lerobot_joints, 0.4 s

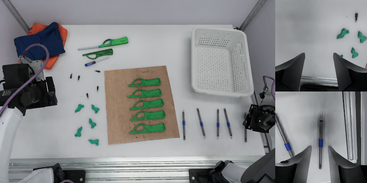R joints -45 80 39 -24 -15 -30, 214 -483 43, 47 -11 -87, -21 -98 1, 35. L joints 8 73 61 -49 0 1, 277 346 151, 48 5 -88, 12 -99 1, 53. Camera 10 10 870, 39 -2 -92, -1 -100 1
{"right_j1.pos": -45.2, "right_j2.pos": 80.4, "right_j3.pos": 39.5, "right_j4.pos": -23.8, "right_j5.pos": -15.3, "right_j6.pos": -30.1, "right_grip.pos": 39, "left_j1.pos": 7.6, "left_j2.pos": 72.8, "left_j3.pos": 61.2, "left_j4.pos": -49.2, "left_j5.pos": 0.3, "left_j6.pos": 0.8, "left_grip.pos": 59}

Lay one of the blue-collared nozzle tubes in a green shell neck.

{"right_j1.pos": -45.3, "right_j2.pos": 85.1, "right_j3.pos": 36.8, "right_j4.pos": -16.9, "right_j5.pos": -15.4, "right_j6.pos": -30.3, "right_grip.pos": 38, "left_j1.pos": 7.6, "left_j2.pos": 72.8, "left_j3.pos": 61.2, "left_j4.pos": -49.2, "left_j5.pos": 0.3, "left_j6.pos": 0.8, "left_grip.pos": 59}
